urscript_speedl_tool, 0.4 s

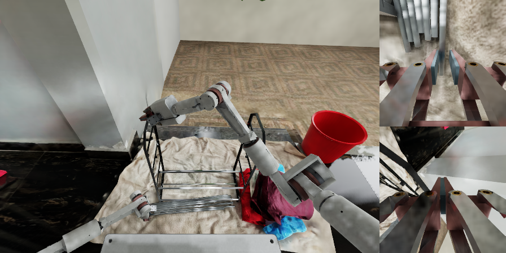R -173 455 500, -69 57 44, -49 -82 30, 0. L -224 1030 351, -1 99 10, 12 10 -99, 17. Base. Camera 1051, 0 71 71, 100 0 0

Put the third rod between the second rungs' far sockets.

speedl(in_tool([0.000, 0.000, 0.000, 0.00, 0.00, 0.00]), a=5) # right
rq_move(255) # right
speedl(in_tool([0.013, 0.000, -0.001, 0.00, 0.00, 0.00]), a=5) # left
rq_move(200) # left
set_base([0.000, 0.000, -0.005])
